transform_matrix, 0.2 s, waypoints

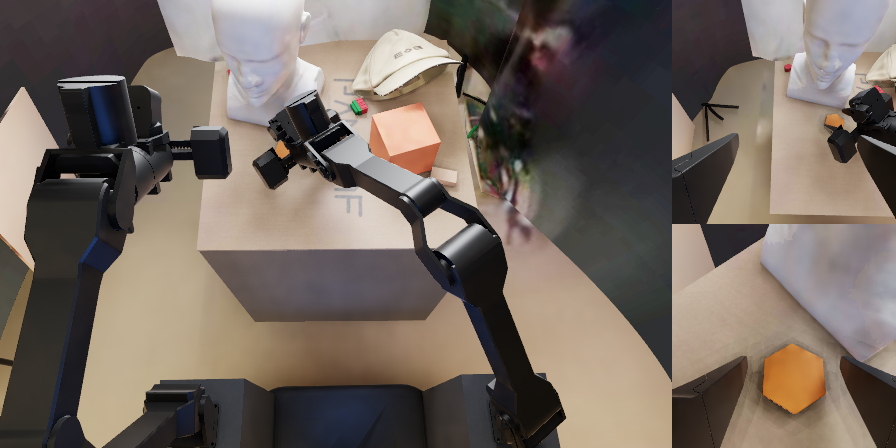R 505 120 32, 56 48 -67, 65 -76 0, 69. L 355 247 273, 77 0 -64, -1 -100 0, 86. Camera -8 24 785, 41 0 -91, -1 -100 -1
right matrix: 0.515 0.645 0.565 0.505 0.432 -0.764 0.479 0.120 0.740 -0.002 -0.672 0.032; gripper: 0.069
left matrix: 0.641 -0.007 0.768 0.355 -0.005 -1.000 -0.004 0.247 0.768 -0.001 -0.641 0.273; gripper: 0.086

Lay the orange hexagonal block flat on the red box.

right matrix: 0.511 0.647 0.566 0.504 0.440 -0.762 0.475 0.119 0.739 0.006 -0.674 0.018
left matrix: 0.639 -0.007 0.769 0.355 -0.005 -1.000 -0.005 0.247 0.769 -0.001 -0.639 0.274
